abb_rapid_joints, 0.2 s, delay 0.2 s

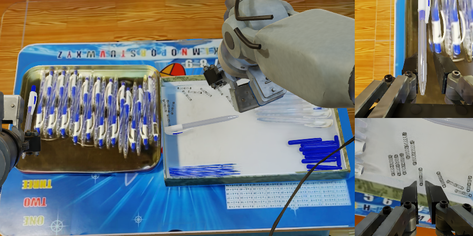R joints 35 80 -114 53 -45 35 -2, 703 -100 11, 32 14 -94, -42 91 -1, 11. L joints 9 -37 43 -98 -105 28 -50, 595 245 10, 59 0 -81, 0 -100 0, 19. Camera 88 -18 916, 51 0 -86, -1 -100 0
T_ROB_R: MoveAbsJ [35.3,80.3,-114.2,53.4,-44.9,35.2,-1.8], vmax, fine, tool0;
T_ROB_R: g_MoveTo 11.3;
T_ROB_L: MoveAbsJ [9.4,-36.6,42.9,-97.6,-105.2,28.1,-49.8], vmax, fine, tool0;
T_ROB_L: g_MoveTo 19.0;

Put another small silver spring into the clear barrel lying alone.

T_ROB_R: MoveAbsJ [35.3,80.3,-114.1,53.5,-44.3,35.7,-2.2], vmax, fine, tool0;
T_ROB_R: g_MoveTo 0.0;
T_ROB_L: MoveAbsJ [9.4,-36.5,42.9,-97.7,-105.1,28.1,-49.9], vmax, fine, tool0;
